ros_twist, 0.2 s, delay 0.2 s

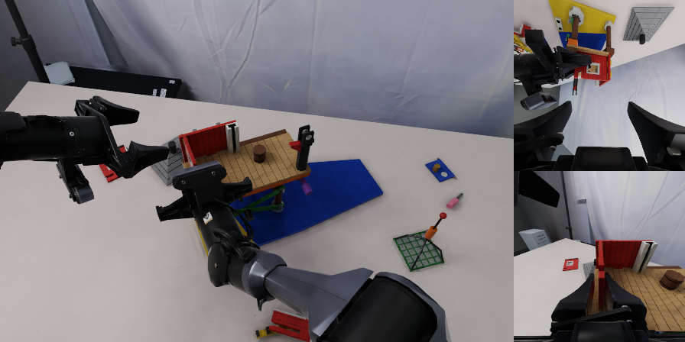R 393 125 160, 83 50 -26, 52 -85 0, 16. L 380 192 270, 62 -60 -50, 70 72 -1, 95. Camera -16 -55 734, 60 10 -79, 16 -99 0

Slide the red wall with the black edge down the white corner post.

right_twist: {linear: {x: -0.107, y: -0.065, z: 0.023}, angular: {x: 0.00, y: 0.00, z: 0.00}}
right_gripper: {position: 0.017}
left_twist: {linear: {x: 0.024, y: 0.043, z: -0.071}, angular: {x: 0.44, y: 0.00, z: -0.18}}
left_gripper: {position: 0.096}
